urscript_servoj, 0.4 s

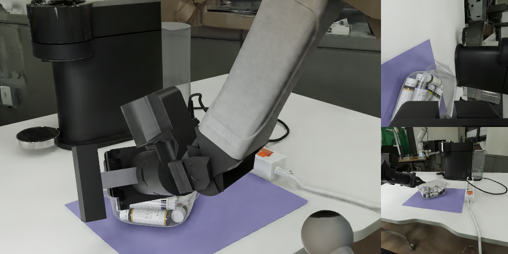R joints 16 124 59 38 22 -75, 521 39 93, 89 -14 -43, 41 -14 90, 0. Camera -28 394 421, 74 -57 -37, -61 -79 0
servoj([0.2734, 2.1712, 1.0321, 0.6591, 0.3864, -1.3041])
rq_move(255)

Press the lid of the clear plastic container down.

servoj([0.2481, 2.1734, 0.9646, 0.7345, 0.3318, -1.3193])
